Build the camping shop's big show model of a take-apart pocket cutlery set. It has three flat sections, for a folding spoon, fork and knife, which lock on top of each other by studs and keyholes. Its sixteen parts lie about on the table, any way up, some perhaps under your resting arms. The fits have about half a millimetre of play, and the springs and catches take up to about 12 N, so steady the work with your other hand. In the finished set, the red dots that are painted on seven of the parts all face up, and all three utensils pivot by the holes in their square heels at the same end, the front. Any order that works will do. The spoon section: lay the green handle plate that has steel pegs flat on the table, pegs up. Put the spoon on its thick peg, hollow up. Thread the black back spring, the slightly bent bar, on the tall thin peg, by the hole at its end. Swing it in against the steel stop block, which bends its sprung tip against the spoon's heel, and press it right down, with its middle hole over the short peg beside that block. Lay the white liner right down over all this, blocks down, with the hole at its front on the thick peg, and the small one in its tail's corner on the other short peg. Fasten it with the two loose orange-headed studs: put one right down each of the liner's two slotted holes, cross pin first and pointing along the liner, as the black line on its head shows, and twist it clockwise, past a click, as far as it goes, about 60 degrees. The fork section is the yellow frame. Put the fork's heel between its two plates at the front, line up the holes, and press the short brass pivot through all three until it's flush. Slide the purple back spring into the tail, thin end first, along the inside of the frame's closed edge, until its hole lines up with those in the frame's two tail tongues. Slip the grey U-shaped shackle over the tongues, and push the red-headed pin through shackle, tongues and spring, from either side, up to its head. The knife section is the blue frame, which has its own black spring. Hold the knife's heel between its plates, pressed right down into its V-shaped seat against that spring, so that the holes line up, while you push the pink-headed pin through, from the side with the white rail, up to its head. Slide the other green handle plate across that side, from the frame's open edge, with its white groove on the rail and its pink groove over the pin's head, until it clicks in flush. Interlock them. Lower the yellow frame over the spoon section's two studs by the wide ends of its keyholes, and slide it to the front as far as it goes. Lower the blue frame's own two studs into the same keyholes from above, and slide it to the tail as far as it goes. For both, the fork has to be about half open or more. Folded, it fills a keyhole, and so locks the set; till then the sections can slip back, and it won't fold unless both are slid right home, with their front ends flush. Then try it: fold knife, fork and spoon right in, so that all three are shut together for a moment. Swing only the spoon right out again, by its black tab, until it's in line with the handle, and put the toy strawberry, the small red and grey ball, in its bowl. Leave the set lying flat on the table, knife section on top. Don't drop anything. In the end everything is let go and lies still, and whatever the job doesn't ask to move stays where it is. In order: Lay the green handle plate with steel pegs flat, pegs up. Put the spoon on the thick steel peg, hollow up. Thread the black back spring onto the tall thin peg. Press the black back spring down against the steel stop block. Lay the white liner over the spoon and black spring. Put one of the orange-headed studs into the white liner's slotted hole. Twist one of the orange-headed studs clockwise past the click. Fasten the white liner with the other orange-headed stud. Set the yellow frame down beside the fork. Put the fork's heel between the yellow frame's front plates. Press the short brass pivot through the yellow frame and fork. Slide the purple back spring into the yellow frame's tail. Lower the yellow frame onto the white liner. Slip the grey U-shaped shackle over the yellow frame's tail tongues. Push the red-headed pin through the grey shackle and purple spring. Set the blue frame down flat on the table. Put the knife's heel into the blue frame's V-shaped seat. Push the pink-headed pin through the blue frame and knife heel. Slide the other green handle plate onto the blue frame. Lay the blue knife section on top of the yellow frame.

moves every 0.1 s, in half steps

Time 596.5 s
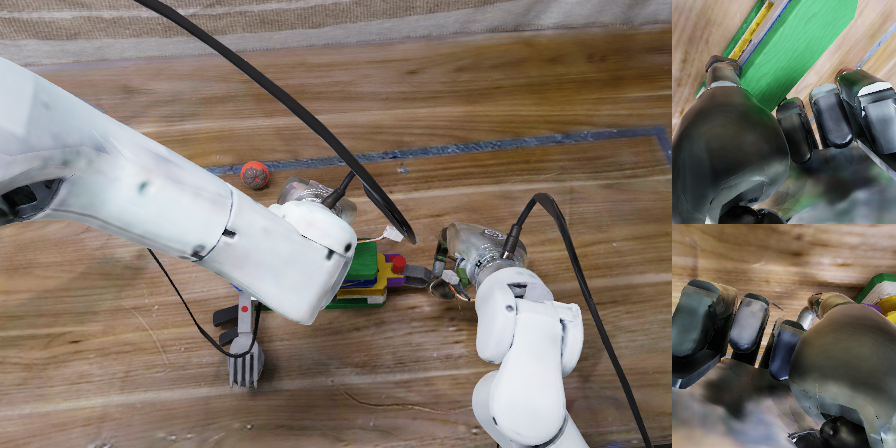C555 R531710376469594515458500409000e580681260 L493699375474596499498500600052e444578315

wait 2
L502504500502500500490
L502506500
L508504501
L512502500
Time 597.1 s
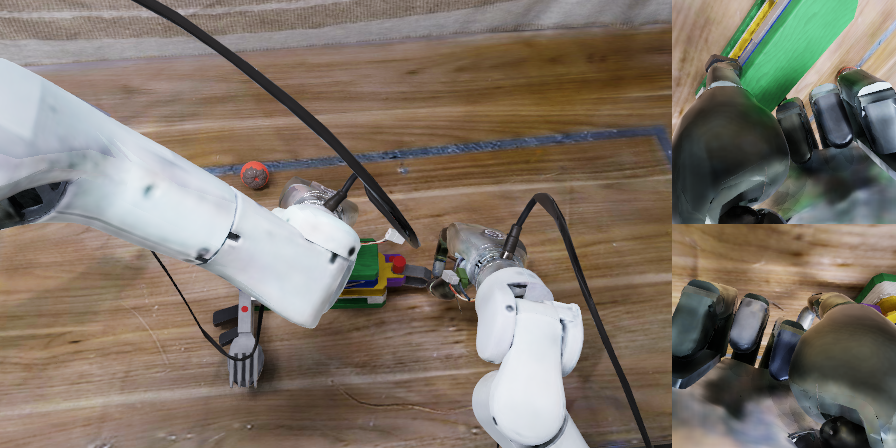C555 R531710376469594515458500409000e580681260 L494699375473596500498499600052e444579316

L514502500
L516502500
L516502500
L520500499e522498503
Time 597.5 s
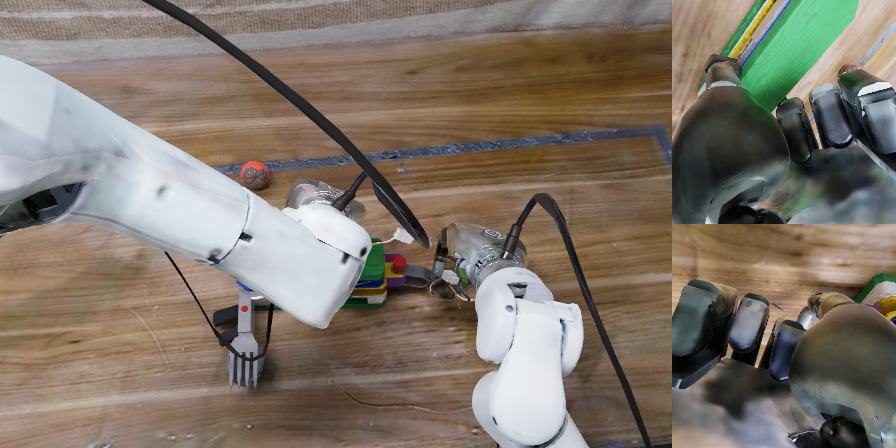C555 R531710376469594515458500409000e580681260 L496700375473596500498499600052e446580316

L514500498e518496500
hold
L504500501500500500517
L504500499500500500517
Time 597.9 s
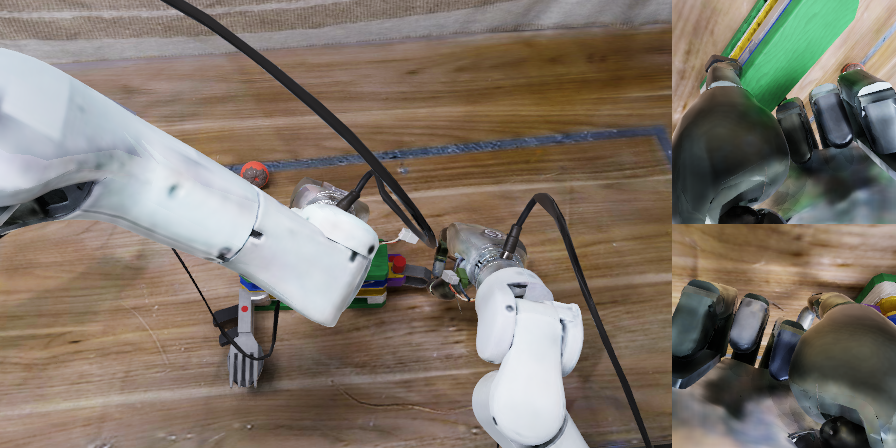C555 R531710376469594515458500409000e580681260 L497700375473596500497499600056e448579316

L504500499500500500516
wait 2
L496502499
L496502499
L506468499
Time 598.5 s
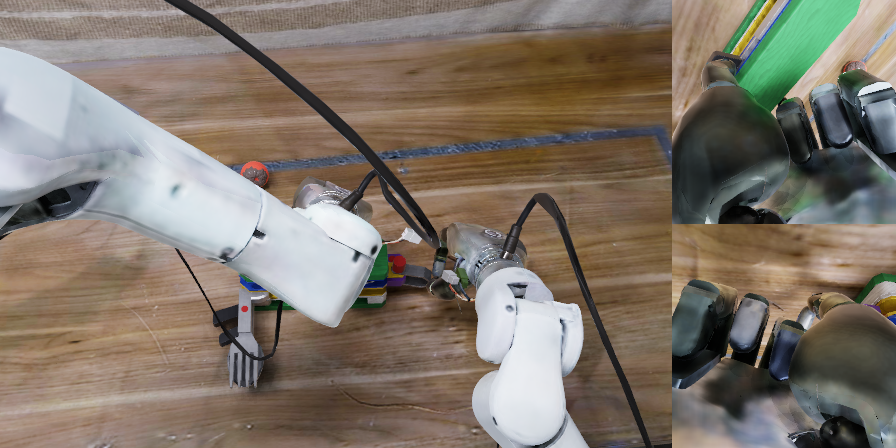C555 R531710376469594515458500409000e580681260 L497699375473596500497500600063e448578316

L516434498
L516442504
L507472507
L494498499
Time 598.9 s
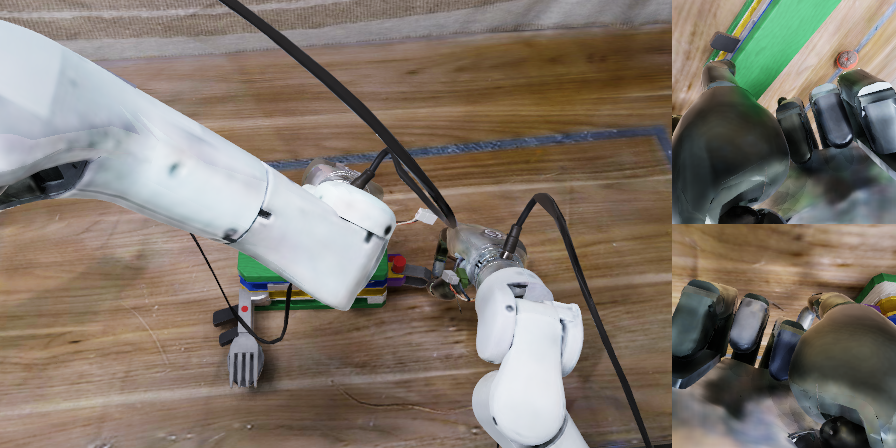C555 R531710376469594515458500409000e580681260 L500691375473596500498499600063e449573315

L494500499
L494500499
L494500499
L494502499
L496502499
L496502499
L496502499
hold
L496502499
L496502499
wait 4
L494500497506508487500
L489502492509516475500
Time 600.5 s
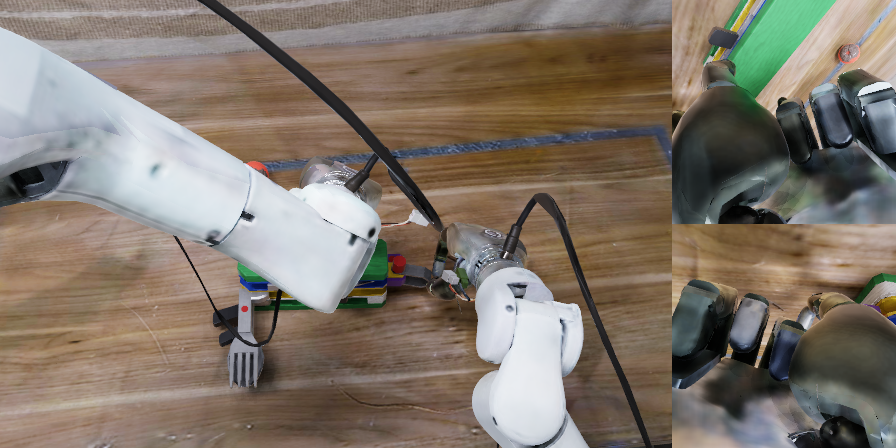C555 R531710376469594515458500409000e580681260 L500690375479598505502496600063e444573314

L474508484508518469500
L472510482508518469500
L472506486510516469500
L472508486510516471500
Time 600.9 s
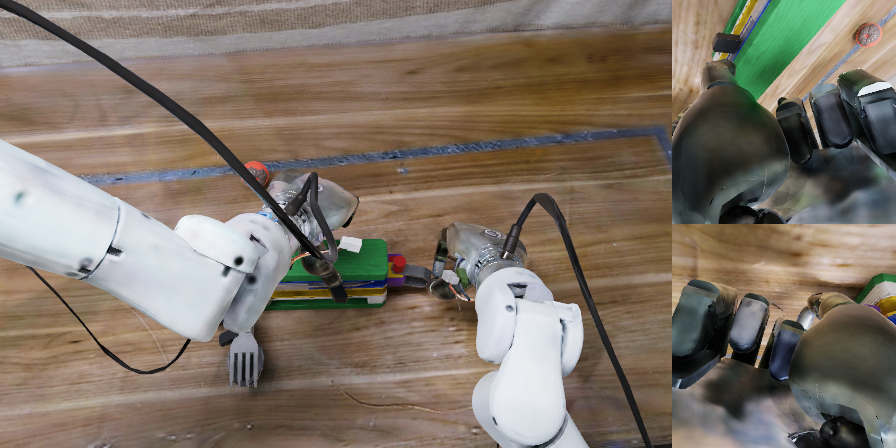C555 R531710376469594515458500409000e580681260 L498691373502599514515486598063e426575309

L472510486512516471500
L470512486512514471500
L468514486514514472500
L467514490516514470500
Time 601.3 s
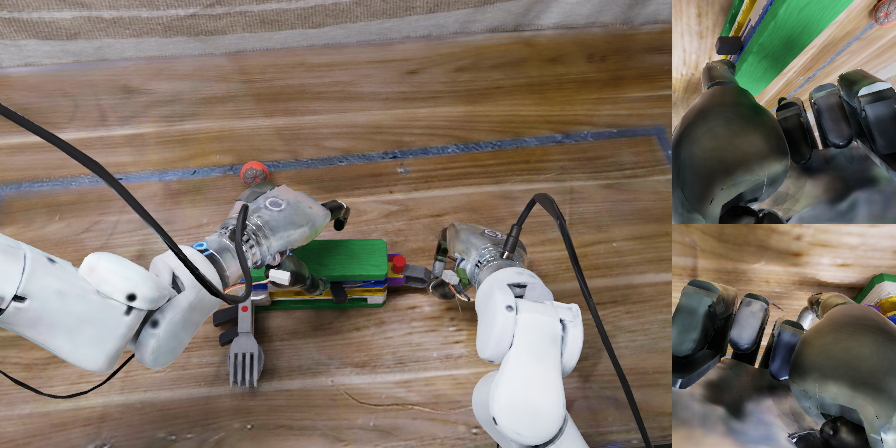C555 R531710376469594515458500409000e580681260 L495691371525594523523471593063e413582303

L467516488518514472496
L465518487520512474500e447578461
L470518486521512477500e451586459
L469516490521508477500
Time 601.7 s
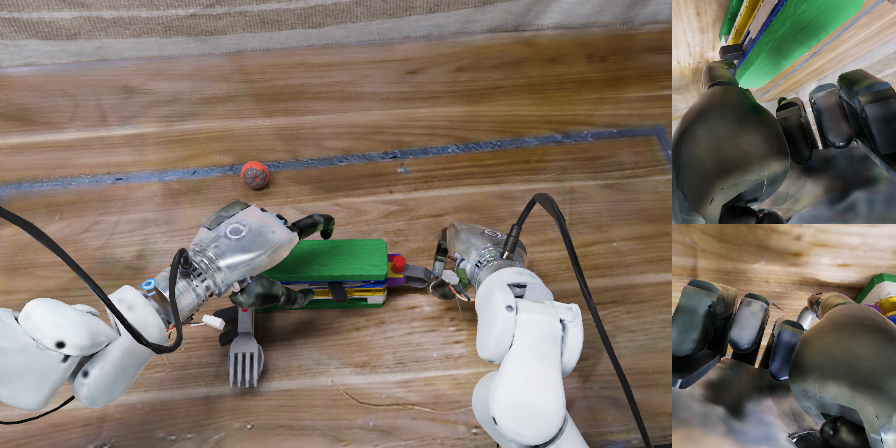C555 R531710376469594515458500409000e580681260 L490692368544583533526453584062e404596297

L471514490525510479500
L473512488531512482500e475596456
L472516486532512486500e462616424
L465514491530508486500
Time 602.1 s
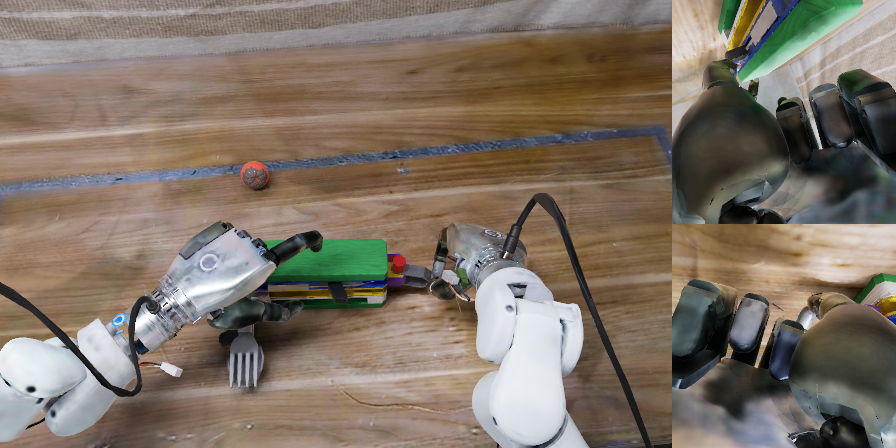C555 R531710376469594515458500409000e580681260 L487693365558569543530433568062e400613288

L460510497531506492500
L462508497533504496500
L462506497532504502496
L461506493535506509500
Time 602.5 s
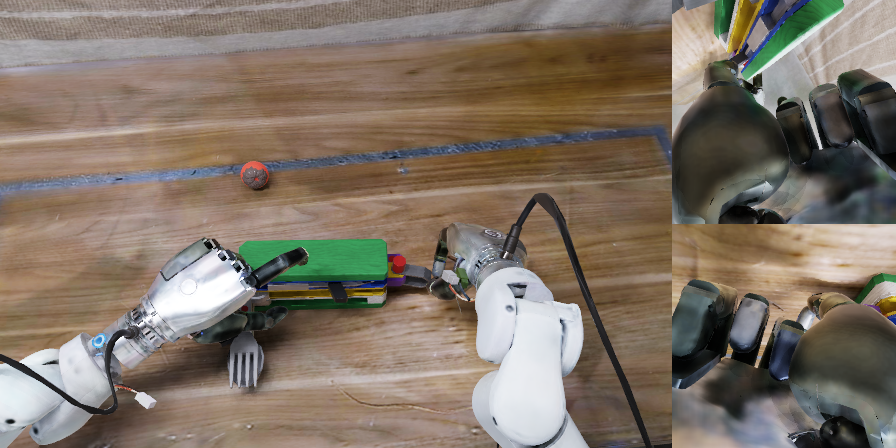C555 R531710376469594515458500409000e580681260 L484694363561560551534421552059e398630274

L457506492534506517500
L455506490533506523500e502548436
L457504492527506528500
L466496496521504527500
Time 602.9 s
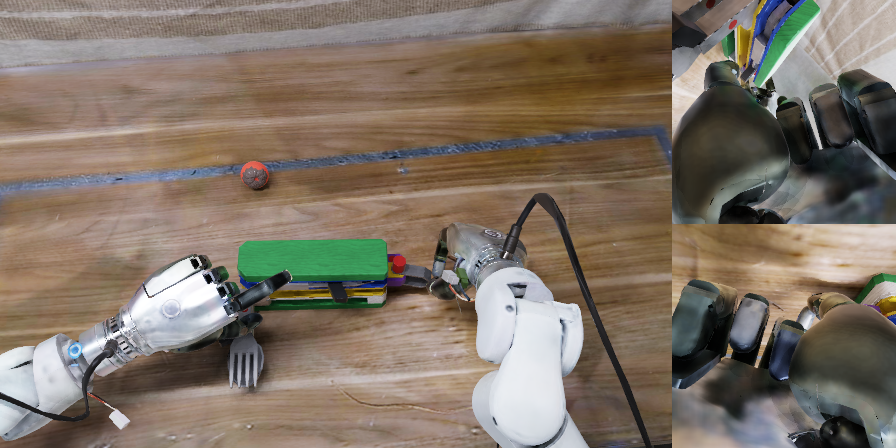C555 R531710376469594515458500409000e580681260 L476697360555558560551420531057e398638263

L477494493518508531500
L479496489516510534500
L479492493511508536500
L481490493509508536500
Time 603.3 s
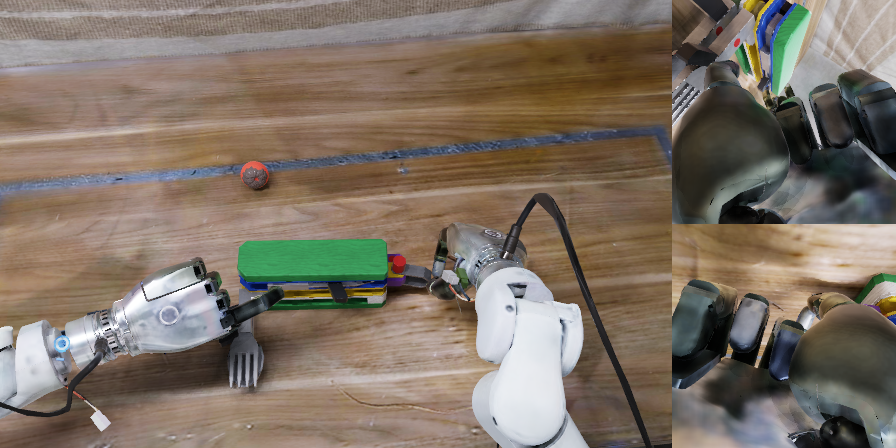C555 R531710376469594515458500409000e580681260 L472698358543565563571433521057e393631260

L485490492505508535500
L485490494503508535500
L486488496503508535500
L488490496504508533500
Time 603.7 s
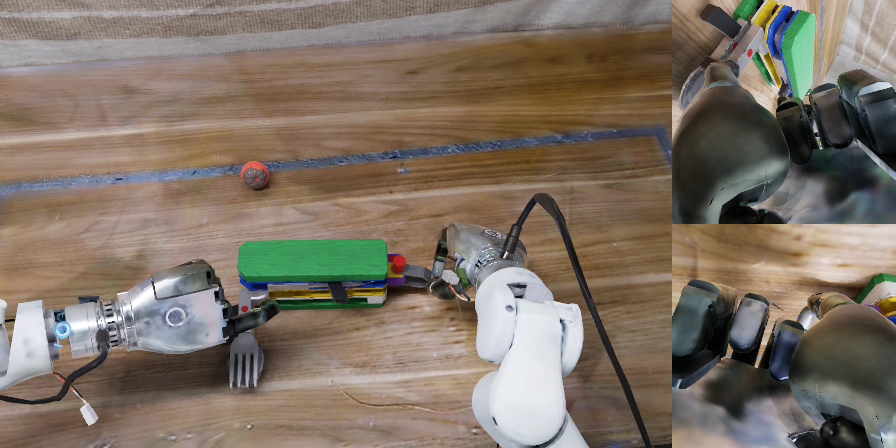C555 R531710376469594515458500409000e580681260 L469699356528573562587453516057e389623259

L490496497502508531500
L490504497500506528500
L494526499502504518500
L500546500503504510500
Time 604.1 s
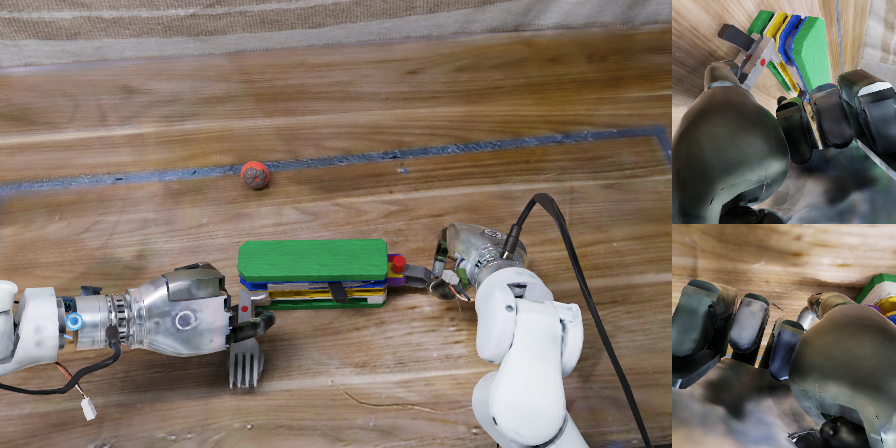C555 R531710376469594515458500409000e580681260 L466702355518576562594468512057e388621260

L519540494
L538518487e508526497
L552500485e507522495
L561496480
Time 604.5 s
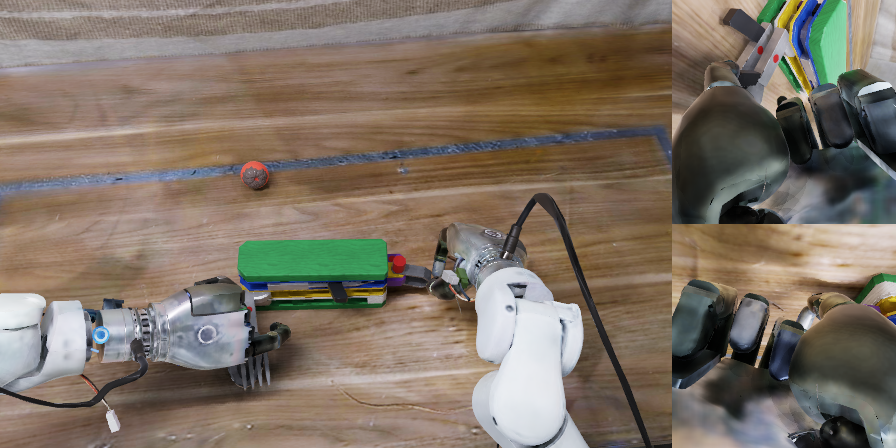C555 R531710376469594515458500409000e580681260 L472707353516577562595470513057e390625260

L567496483
L568494489
L567496497
L566496501
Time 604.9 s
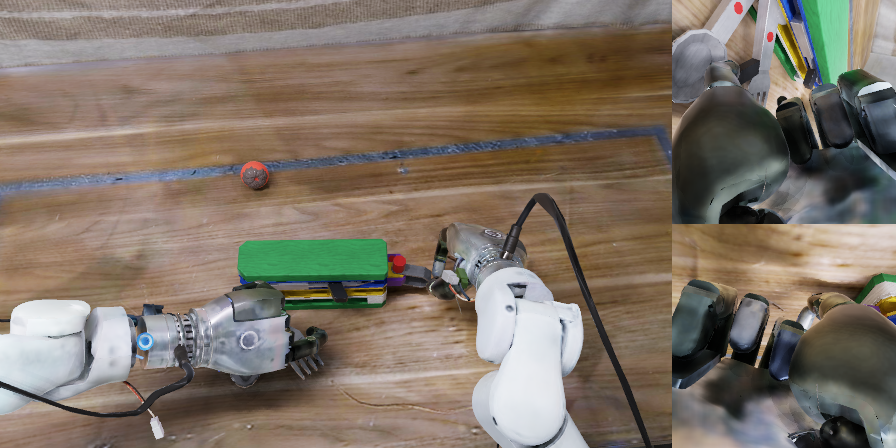C555 R531710376469594515458500409000e580681260 L482706352516577562595470513057e391628261

L567496509
L566494517
L561492526
L556494532
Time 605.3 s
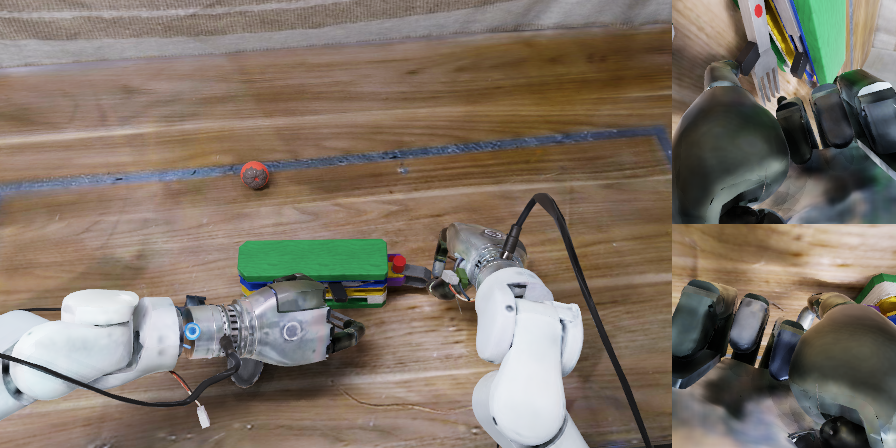C555 R531710376469594515458500409000e580681260 L493707355517577561595470512057e396632267

L548494535
L542494534
L532496532
L526496532
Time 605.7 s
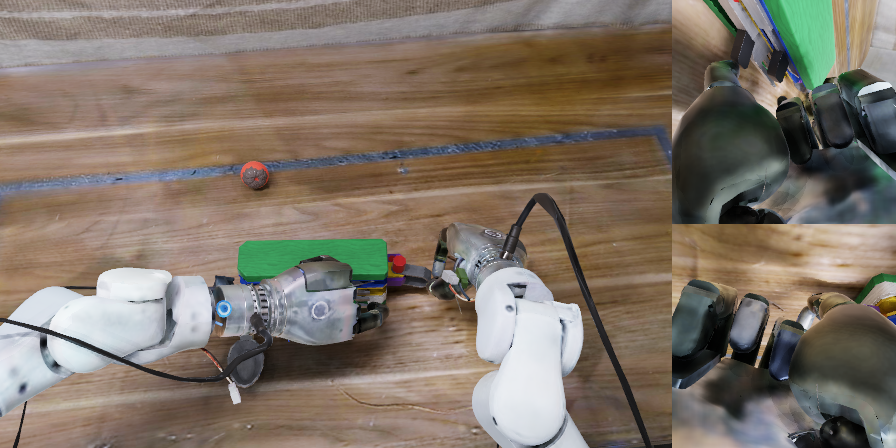C555 R531710376469594515459500409000e580681260 L501706362517577561594469512057e401636273

L515488512
L507480495
L503460492
L502446498
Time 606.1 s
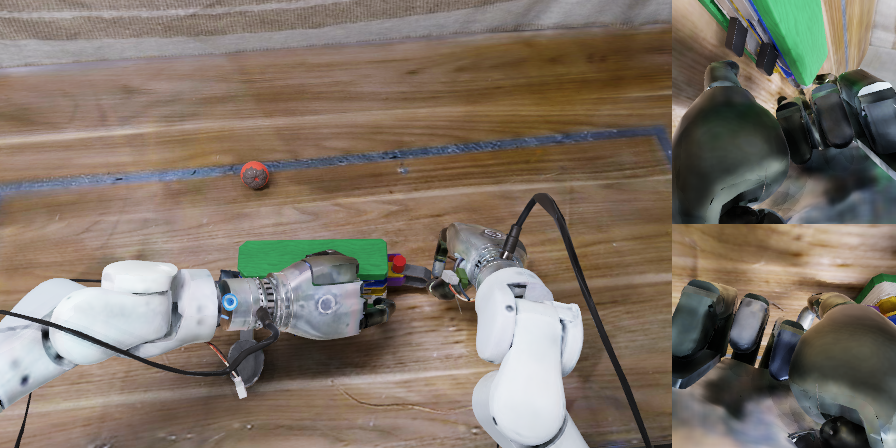C555 R531710376469594515459500409000e580681260 L503702361517578561594469512057e401635274

L501458504
L501478506
L500496502
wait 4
L478478499
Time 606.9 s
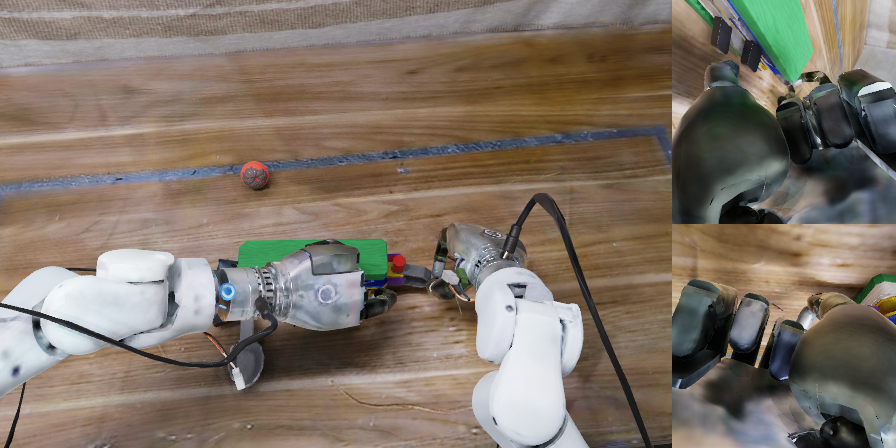C555 R531710376469594515459500409000e580681260 L502698361517577561594469512057e399633274

L458458498
L435460502
L425472502
L432488499
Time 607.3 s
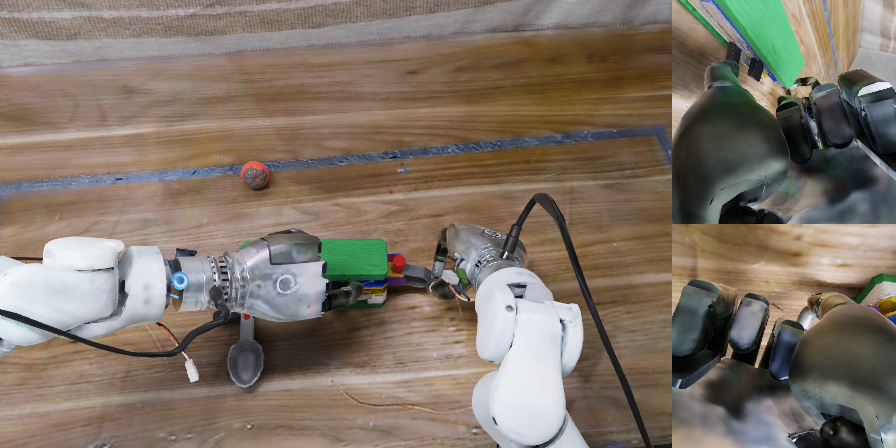C555 R531710376469594515459500409000e580681260 L491692361518577561594469512057e394627270

L432490499
L428490499
L423492502
L421500504
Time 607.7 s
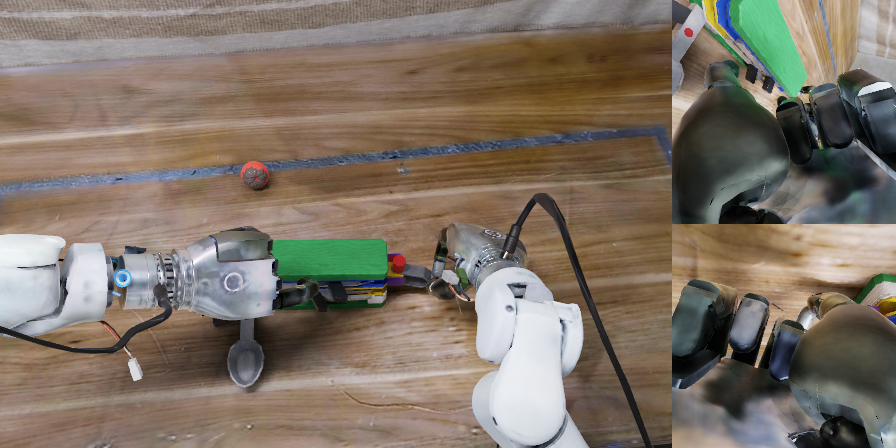C555 R531710376469594515459500409000e580681260 L478690360518577561594469511057e390622265

L421506504
L425510506
L432526509500496500500
L438544512
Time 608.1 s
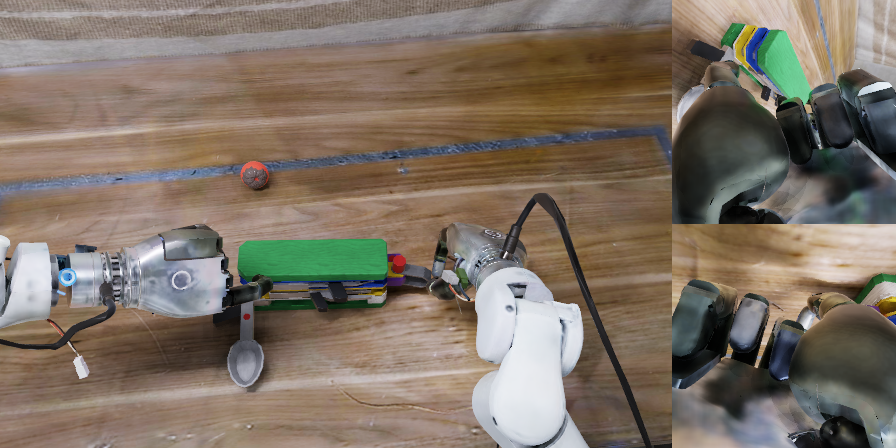C555 R531710376469594515459500409000e580681260 L465693362518576562594469512057e389620263

L457544506
L491554505
L519564509
L520558503
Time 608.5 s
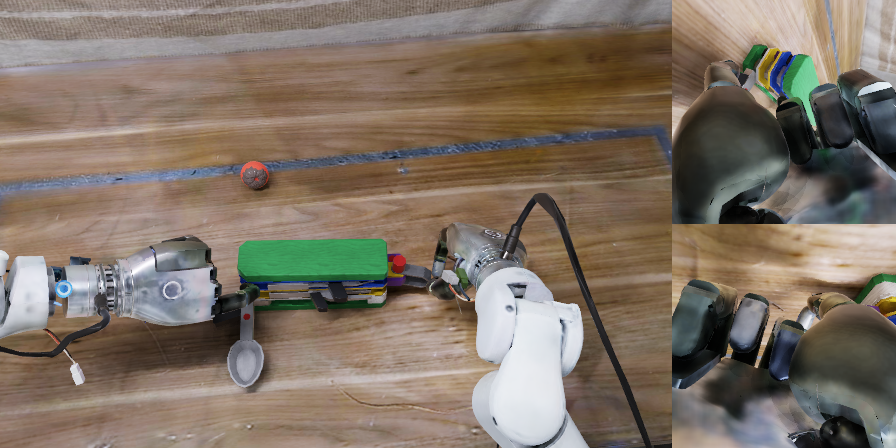C555 R531710376469594515459500409000e580681260 L462703364517576562594469513057e391624265

L515558496
L506560499
L516546486
L529524478
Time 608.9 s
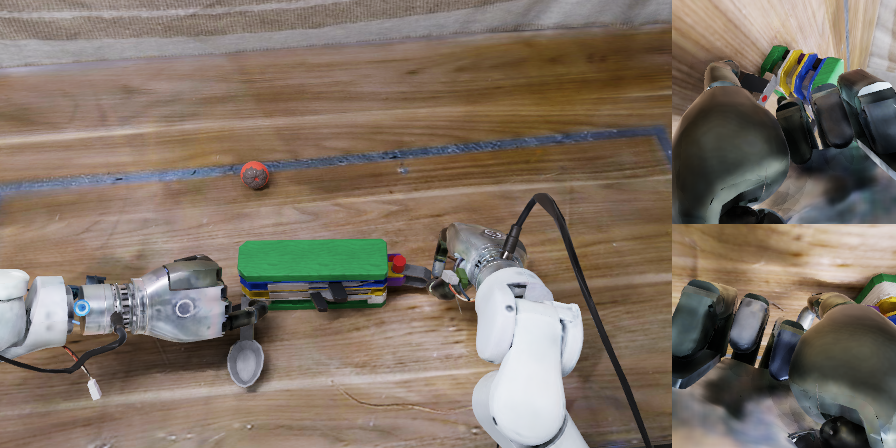C555 R531710376469594515459500409000e580681260 L464711364517577562594469513057e393629266

L540504471e500514482
L543502463
L553500463
L557500467
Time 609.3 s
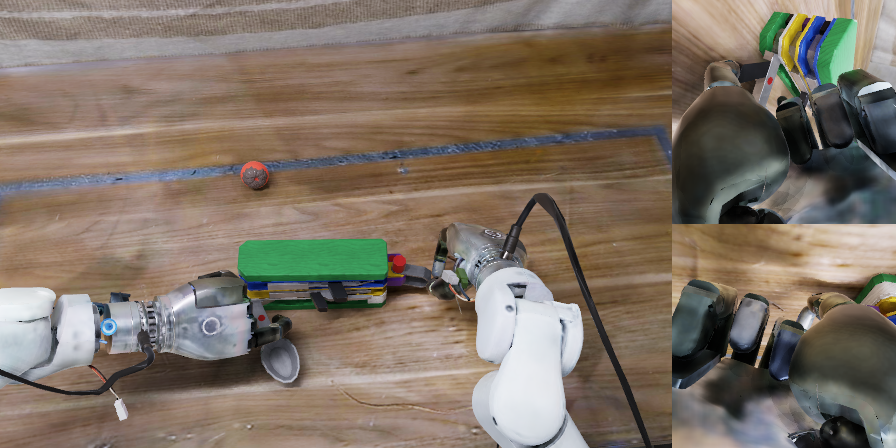C555 R531710376469594515459500409000e580681260 L471712359516577562594469513057e393630263

L557500477
L559500484
L562500492
L563498498
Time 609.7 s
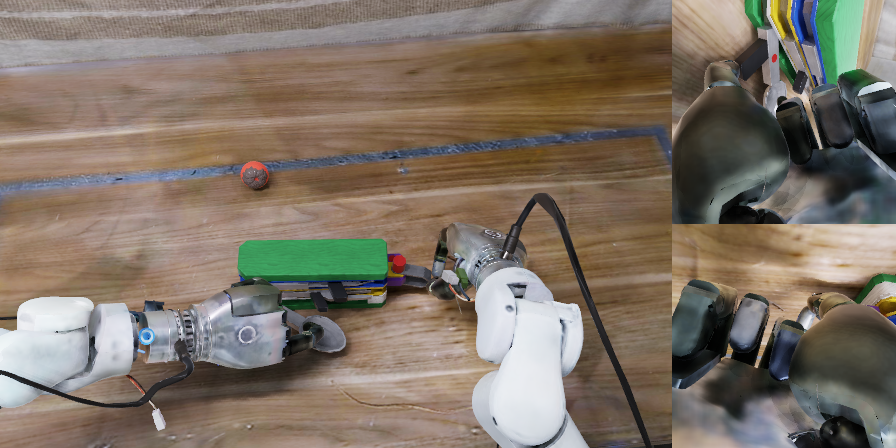C555 R531710376469594515459500409000e580681260 L482712357516577562594470513057e395633264

L558498506
L553498509
L543498514
L532500516
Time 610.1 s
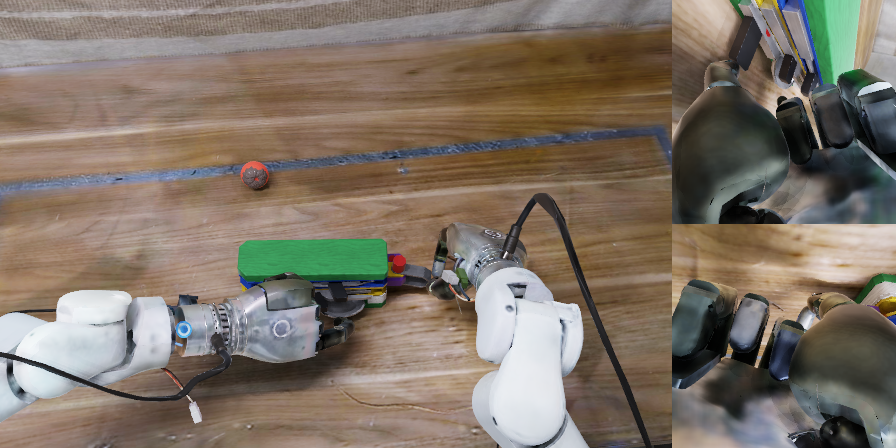C555 R531710376469594515459500409000e580681260 L490711358517577562594469513057e398636267

L518492504
L507484491
L502464488
L499452494
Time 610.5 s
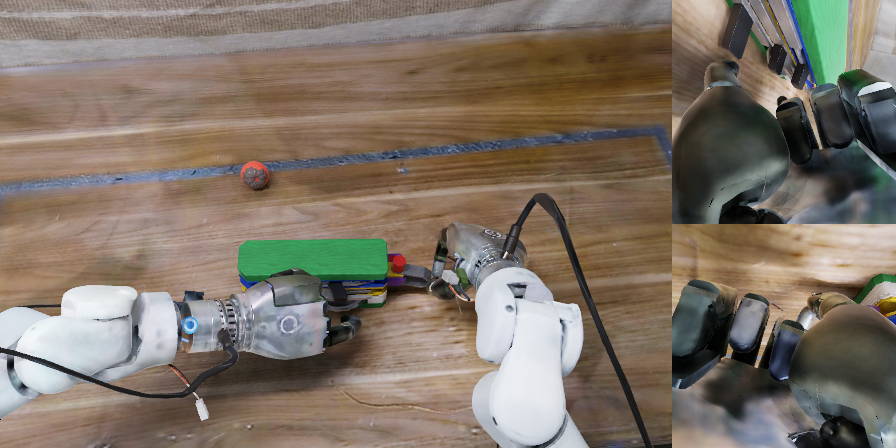C555 R531710376469594515459500409000e580681260 L492707357517577561594469513057e398635267

L500466500
L499482504
hold
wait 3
R504500501 L489490505497500508500
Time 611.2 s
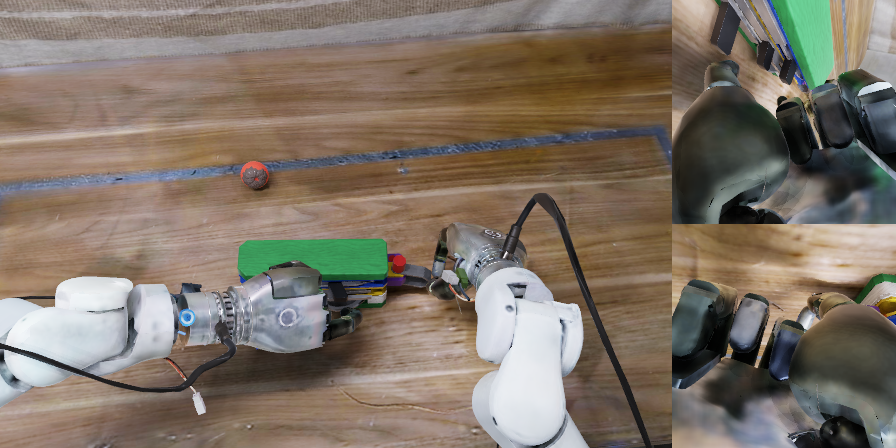C555 R531710376469594515459500409000e580681260 L492704357516578561594470513057e396633267

R508500501 L479480507496500516500
R512500502 L465484518499500524500
R516500502 L457500521500500530500
R516470504 L453512520498502534500
